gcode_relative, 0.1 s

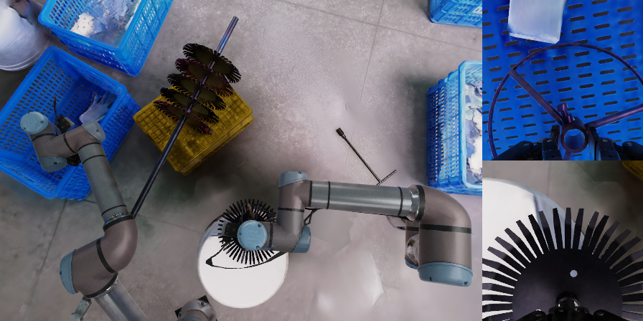R 224 135 237, -1 -1 -100, 80 -60 0, 1. L 838 654 81, -3 16 -99, -91 -41 -3, 35. Camera 278 141 1463, 15 -7 -99, -44 -90 0

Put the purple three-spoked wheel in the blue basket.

T1 G91 G1 X0.0 Y0.0 Z0.0 A0.0 B0.0 C0.0 S14.0
T2 G91 G1 X0.1 Y-0.3 Z-0.3 A0.0 B0.0 C0.0 S0.0
